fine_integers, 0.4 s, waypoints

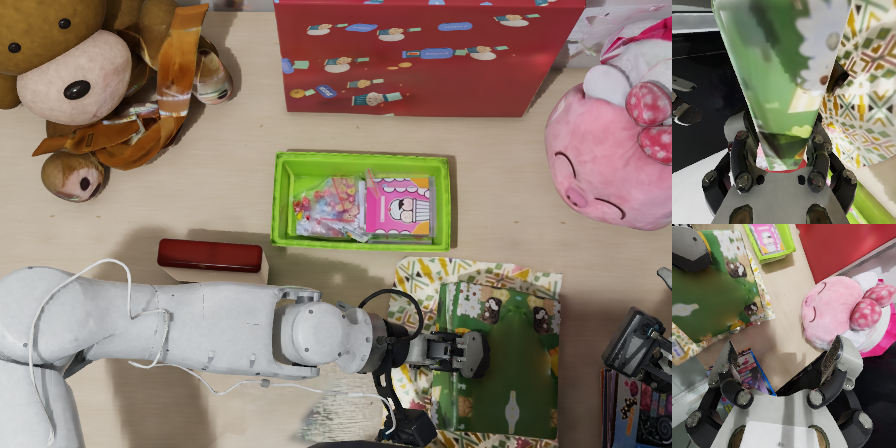R 370 -319 257, 54 45 -71, 84 -36 41, 120. L 312 -138 122, 2 -87 -50, 2 50 -87, 61. Camera 189 26 1230, 25 3 -97, 11 -99 0
37035,-31905,25718,-22762,-17566,-11825,11982,31190,-13755,12230,104,26995,-15622,6062

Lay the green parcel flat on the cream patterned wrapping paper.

37025,-31877,25718,-22739,-17578,-11842,12006,30654,-13770,9662,75,27085,-15690,7314
